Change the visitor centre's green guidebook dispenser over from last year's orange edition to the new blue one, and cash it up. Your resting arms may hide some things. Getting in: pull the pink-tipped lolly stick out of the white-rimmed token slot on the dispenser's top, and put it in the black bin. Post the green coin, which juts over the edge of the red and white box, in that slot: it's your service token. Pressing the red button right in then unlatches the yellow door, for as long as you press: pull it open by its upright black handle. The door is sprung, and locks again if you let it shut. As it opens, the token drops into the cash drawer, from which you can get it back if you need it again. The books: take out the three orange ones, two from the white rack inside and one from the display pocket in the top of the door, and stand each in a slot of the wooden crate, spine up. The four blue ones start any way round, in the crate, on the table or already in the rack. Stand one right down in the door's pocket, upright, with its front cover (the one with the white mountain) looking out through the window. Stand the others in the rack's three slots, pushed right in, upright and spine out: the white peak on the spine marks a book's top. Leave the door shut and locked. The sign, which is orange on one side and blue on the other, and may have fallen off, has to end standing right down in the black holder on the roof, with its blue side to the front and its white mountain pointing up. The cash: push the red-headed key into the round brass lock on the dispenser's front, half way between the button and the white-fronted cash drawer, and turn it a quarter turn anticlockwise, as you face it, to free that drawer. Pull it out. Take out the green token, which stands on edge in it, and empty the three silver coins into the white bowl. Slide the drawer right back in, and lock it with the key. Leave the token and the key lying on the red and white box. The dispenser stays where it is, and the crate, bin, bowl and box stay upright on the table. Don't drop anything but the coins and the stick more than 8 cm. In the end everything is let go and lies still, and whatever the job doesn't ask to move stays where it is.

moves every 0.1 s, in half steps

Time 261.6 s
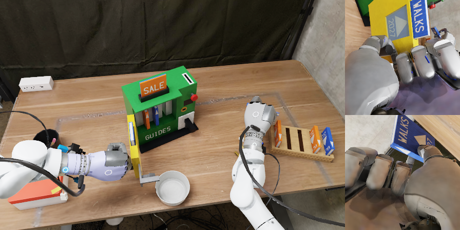C551 R578678404556554564476584451009e582668263 L459677358513548587599500485000e397581264

R434504492502470474495 L495510493
R434504492502470474495 L495510493
R434504492502470474495e549494495 L493510493
R435504490502470474495e549492499 L493510493
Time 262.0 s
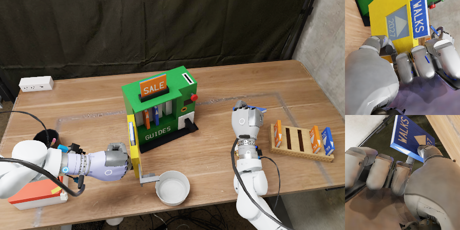C551 R565679403550543575502586449009e590668261 L459677358513548587599500485000e397581264

R433504490504468474495 L495510493
R433504490504468474495 L495510493
R439506489504470474495 L495510493
R439504487504468474495 L493510493
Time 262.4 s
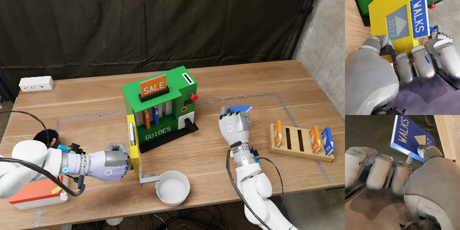C551 R553680401539532586529585455009e599666262 L459677358513548587599500485000e397581264

R439506487504468472495 L493510493
R441506487504470472495 L495510493
R441504487504470474495 L495510493
R441500487504468476495 L495510493
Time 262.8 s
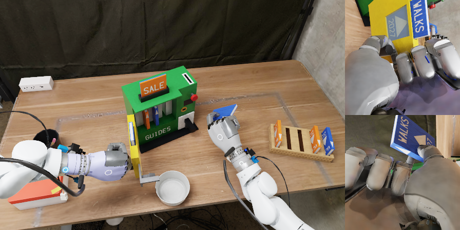C551 R541682398525524594553577466009e606663264 L459677358513548587599500485000e397581264

R443500487504468476495 L493510493
R446500486506468475495 L493510493
R446500486506470475495 L495510493
R447502486504470474495 L495510493
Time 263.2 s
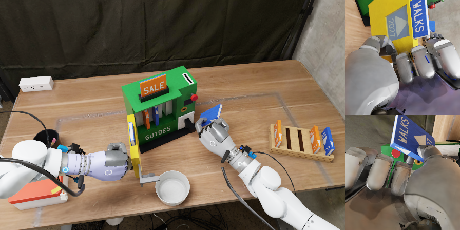C551 R530684394508519598572567481009e613659269 L459677358513548587599500485000e397581264

R447500486504468474495 L495510493
R451498487506468475495 L493510493
R453496487506470477495 L493510493
R471494494504482486495 L495510493
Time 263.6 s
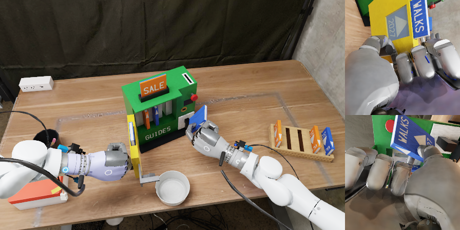C551 R522685391491517598584554499009e618654276 L459677358513548587599500485000e397581264

R475492494504484488495 L495510493
R473498492504482484495 L495510493
R475496494504482484495 L493510493
R482492497503488490495 L493510493
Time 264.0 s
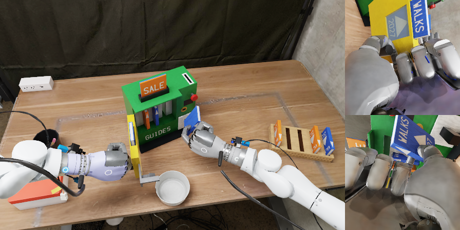C551 R517686390482516597589545509009e619652280 L459677358513548587599500485000e397581264

R484492498501490492495 L495510493
R484496498501490490495 L495510493
R482494497503488490495 L495510493
R482494497503488490495 L493510493
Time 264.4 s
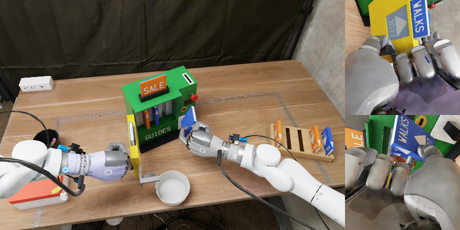C551 R515686389476517596591539516009e620650283 L459677358513548587599500485000e397581264

R484496498501488490495 L493510493
R488494500501492494495 L495510493
R494492501 L495510493
R496494499 L495510493
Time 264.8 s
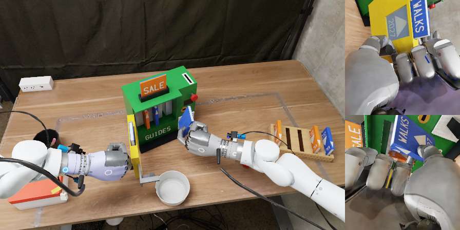C551 R513685389472517595591536520009e620648285 L459677358513548587599500485000e397581264

R498498500 L493510493
L493510493
L495510493
L495510493
L495510493
L493510493
L493510493
L495510493
L495510493
L495510493
L493510493
R486498498502488488495 L493510493
R472498496504476476495 L495510493
R469488507506472473495 L495510493
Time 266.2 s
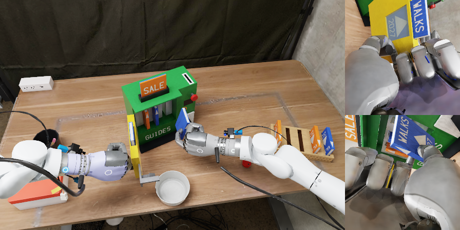C551 R509686387464520591592526531009e619646290 L459677358513548587599500485000e397581264

R468484513506472473495 L495510493
R472486524506476473495 L493510493
R474484528504480476495 L493510493
R482486524502486484495 L495510493
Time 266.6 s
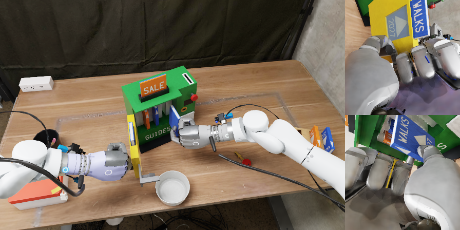C551 R504684391453525585588509546009e616641302 L459677358513548587599500485000e397581264

R487488520503494492495 L495510493
R491498517 L495510493
R492502515 L493510493
R494500515 L493510493
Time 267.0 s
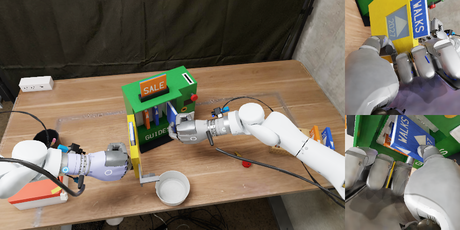C551 R503684394453525584588506547009e613639306 L459677358513548587599500485000e397581264

R492498513 L495510493
R492498513500498498495 L495510493
R492500511e493488517 L495510493
R497498508 L493510493
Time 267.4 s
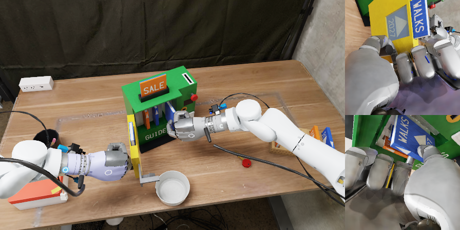C551 R501684396452526584587505548009e611639308 L459677358513548587599500485000e397581264

L493510493
L495510493
L495510493
L495510493
L493510493
L493510493
L495510493
L495510493
L495510493
L495510493
L493510493
L493510493
R493510503502498500495 L495510493
R489516506504498501495 L495510493
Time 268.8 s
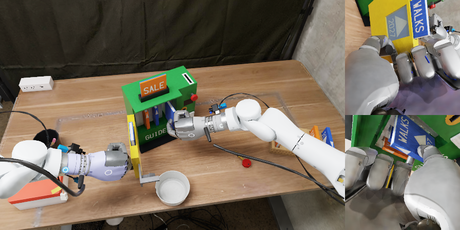C551 R501684398452525584587505549009e611638309 L459677358513548587599500485000e397581264

R488516502 L495510493
R492506501 L493510493
R493500505 L493510493
R493498507 L495510493
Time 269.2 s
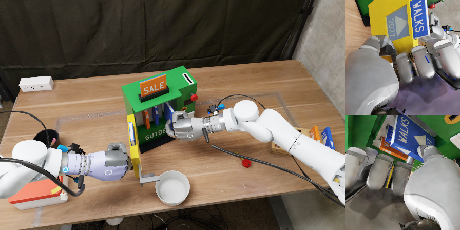C551 R500686398452524584587504549009e609639309 L459677358513548587599500485000e397581264

R491498507 L495510493
R491500507 L495510493
R491500507 L493510493
R493500507 L493510493
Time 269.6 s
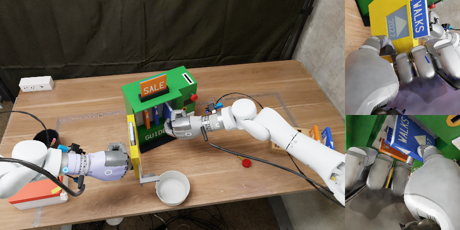C551 R499686400451524584587505549009e607639311 L459677358513548587599500485000e397581264

R493498509e496488514 L495510493
R495498507e499488510 L495510493
L495510493
L493510493
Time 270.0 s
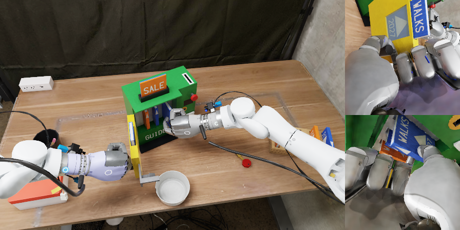C551 R498686401451524584587505549009e606637312 L459677358513548587599500485000e397581264

L493510493
L495510493
L495510493
L495510493
L495510493
L493510493
L493510493
L495510493
L495510493
L495510493
R497500506 L495510493
R494500511 L493510493
R492498515 L493510493
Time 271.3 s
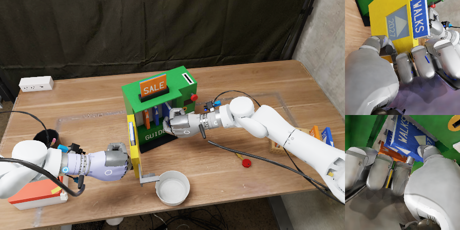C551 R497686402451524584587505549009e605637313 L459677358513548587599500485000e397581264

R494498515 L495510493
R497498510500500502520 L495510493
R497498504500500502520 L495510493
R498500502500500500512 L493510493
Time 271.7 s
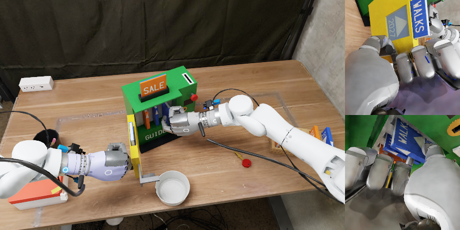C551 R497686404451524584587505549022e604637314 L459677358513548587599500485000e397581264

L493510493
L495510493
L495510493
L495510493
R510500475 L495510493
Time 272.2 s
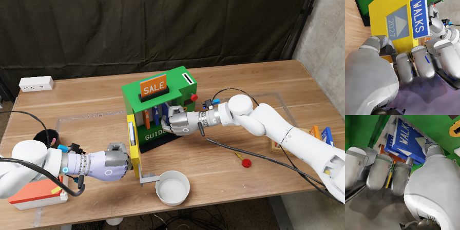C551 R497685403451524584587505549022e605637313 L459677358513548587599500485000e397581264

R521500453 L493510493
R521508465507508497476 L493510493
R510512485513514494476 L495510493
R496508501509508497500e507500497 L495510493
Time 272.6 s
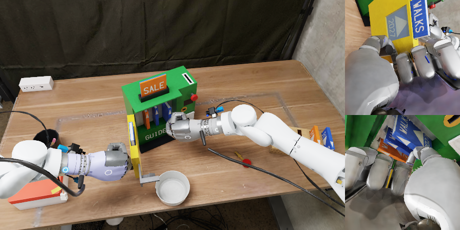C551 R500687399457520588590500544000e610638309 L459677358513548587599500485000e397581264

R490504511e492494511 L495510493
R492500523 L495510493
R488496525 L495510493
R488496525 L493510493
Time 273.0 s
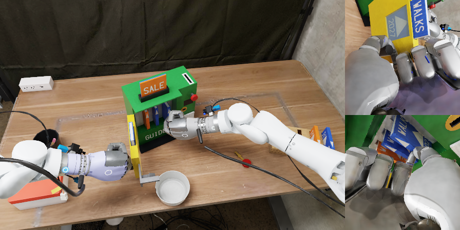C551 R498687403457520588590500544000e607638311 L459677358513548587599500485000e397581264

R490498527 L493510493
R493498519 L495510493
R497498510 L495510493
R509498481 L495510493
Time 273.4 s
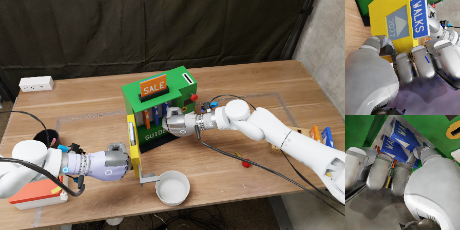C551 R497686405457520588590500544000e605637313 L459677358513548587599500485000e397581264

R521498457 L495510493
R496502443496504501514 L493510493
R464502440491508503512 L493510493
R452496444493506503508 L495510493
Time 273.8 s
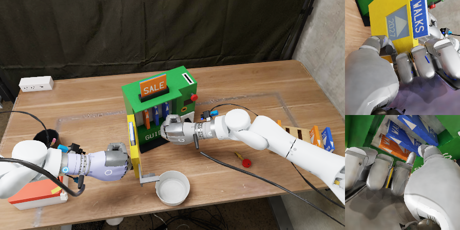C551 R495687396460522589592501540010e609639309 L459677358513548587599500485000e397581264

R449494462493506503507 L495510493
R449496476493508503507 L495510493
R450494482495508503500 L495510493
R460496486496506501500 L493510493
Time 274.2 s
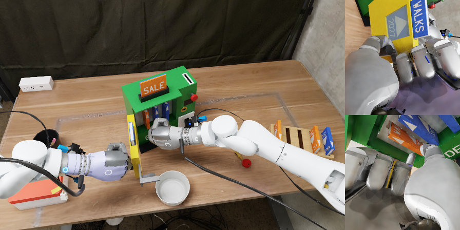C551 R485686392465525590594504535016e605642309 L459677358513548587599500485000e397581264

R470498487 L493510493
R478498499 L495510493
R486498510500502502500 L495510493
R492500515 L495510493
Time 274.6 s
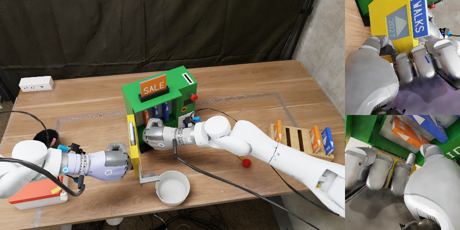C551 R481686391466526590594505534016e601643310 L459677358513548587599500485000e397581264

R492500515 L495510493
R492498515 L493510493
R492498513 L493510493
R492498511 L495510493
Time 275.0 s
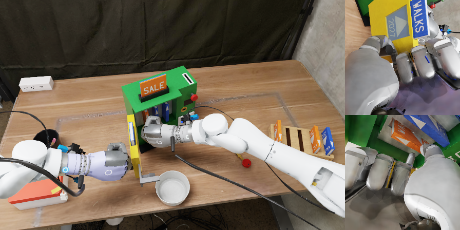C551 R480686394466526591594505534016e599643311 L459677358513548587599500485000e397581264

R495498505 L495510493
R498498502 L495510493
L495510493
L493510493
L493510493
L495510493
L495510493
L495510493
L495510493
L493510493
L493510493
L495510493
L495510493
R494500511 L495510493
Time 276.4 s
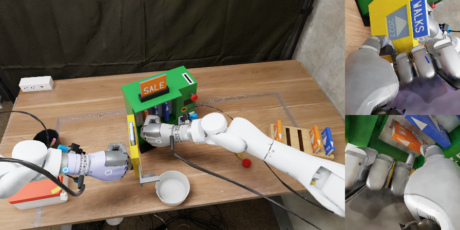C551 R479686395466526591594505534016e598642312 L459677358513548587599500485000e397581264

R489500523 L495510493
R487498530 L495510493
R487498530 L493510493
R493498519500500500483 L493510493
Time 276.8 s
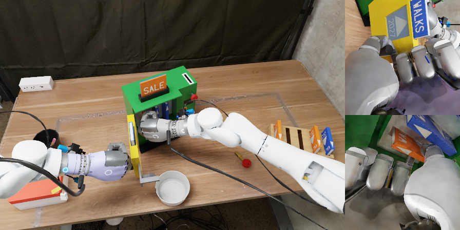C551 R477686400466525590594505534013e594641314 L459677358513548587599500485000e397581264

R499500508500498500483 L495510493
R502500502500500498494 L495510493
R504500503500500498494 L495510493
R504500503500502500494 L495510493
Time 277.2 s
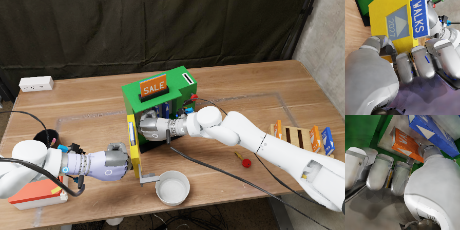C551 R476685400465526590594505535009e594641315 L459677358513548587599500485000e397581264

R507500495500492500494 L493510493
R510498487500484500494 L493510493
R520498473500480500494 L495510493
R524498459500478500494 L495510493
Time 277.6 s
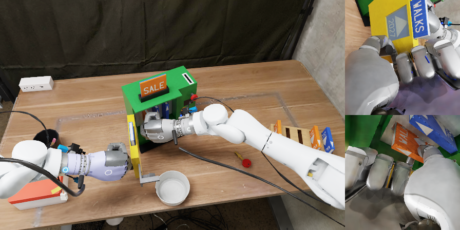C551 R479685396455526586589505545009e597640314 L459677358513548587599500485000e397581264

R530496446500488502494 L495510493
R531492444499500504494 L495510493
R528494446499504504495 L495510493
R515496468 L495510493
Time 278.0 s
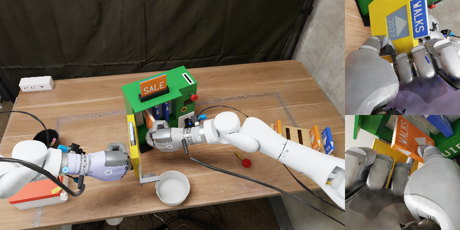C551 R484684386453525585588507547009e607640309 L459677358513548587599500485000e397581264

R517500478496508512495 L495510493
R525500483495514518495 L495510493
R529510482496514516495 L493510493
R518508485496510512495 L493510493
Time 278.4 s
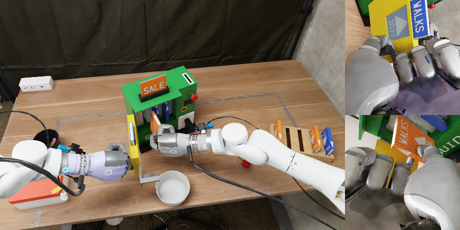C551 R488684383457522588590516540008e611643303 L459677358513548587599500485000e397581264

R516502490497510510495 L495510493
R517500496499512510495 L495510493
R518500499499512510495 L495510493
R518502499496510512495 L495510493
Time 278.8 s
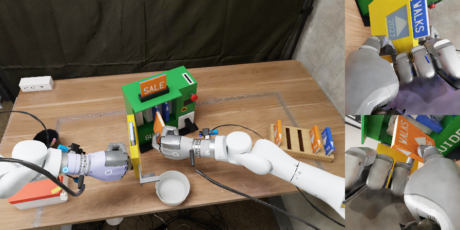C551 R490684382462520590591523533008e613646298 L459677358513548587599500485000e397581264

R518500499498510512495 L495510493
R516502500499510508495 L495510493
R510504500498506502495e509498495 L493510493
R504498501e506494503 L493510493
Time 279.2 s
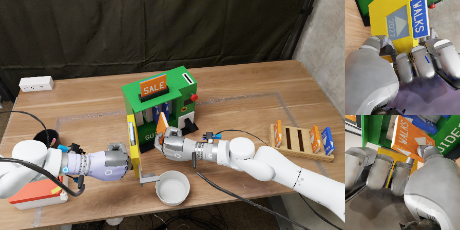C551 R493685382466520592592527528008e615647295 L459677358513548587599500485000e397581264

R502496502 L495510493
L495510493
L495510493
L495510493
L495510493
L495510493
L493510493
L495510493
L495510493
L493510493
L495510493
R518498505498512512495 L495510493
R537496512497524522495 L495510493
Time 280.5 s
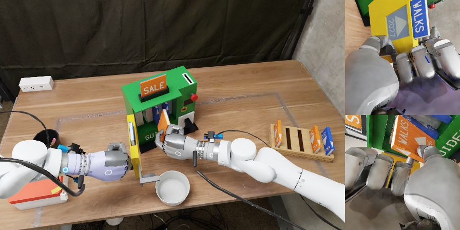C551 R495682384470518594592533523008e615647294 L459677358513548587599500485000e397581264

R549506511494530525495 L495510493
R551508512492530525495 L495510493
R550504516492530525495 L495510493
R550502518492532525495 L495510493
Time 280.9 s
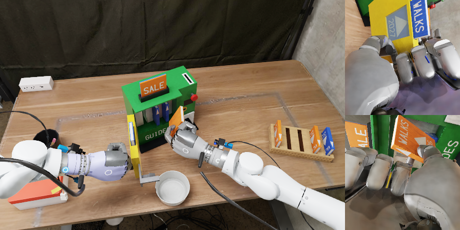C551 R505682387488518598587550502008e616652285 L459677358513548587599500485000e397581264

R554500518492532523495 L495510493
R554502518494530523495 L495510493
R558498521494530525495 L495510493
R560500519494532525495 L495510493
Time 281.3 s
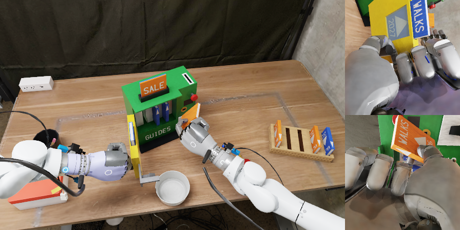C551 R516680392506521598575564482008e613656278 L459677358513548587599500485000e397581264

R562498519494532523495 L493510493
R562500519494532525495 L495510493
R564498520494532525495 L495510493
R564498518494530525495 L495510493
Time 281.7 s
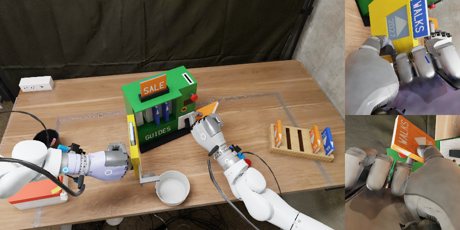C551 R528678396523527594556575465008e609660272 L459677358513548587599500485000e397581264

R566496518494530523495 L495510493
R568498518496532524495 L495510493
R568496516496532526495 L495510493
R569498514494532525495 L493510493
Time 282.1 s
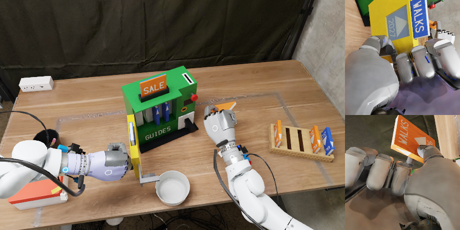C551 R542677400538535586532582452008e603663269 L459677358513548587599500485000e397581264

R571496515496530524495 L495510493
R571496515496530526495 L495510493
R573500513496532526495 L495510493
R571498511498532526495 L495510493
